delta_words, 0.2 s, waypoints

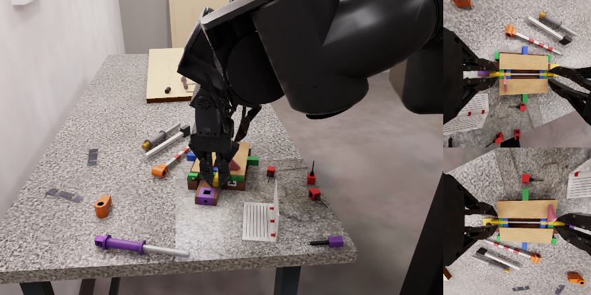R 24 451 873, -25 97 6, -95 -26 15, 25. L -12 456 679, 4 97 26, 99 0 -15, 15. Camera 499, 0 48 88, 100 0 0

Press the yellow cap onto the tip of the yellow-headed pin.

R right 4 up 23 away 8 tipaway 0 open 1 L close 15
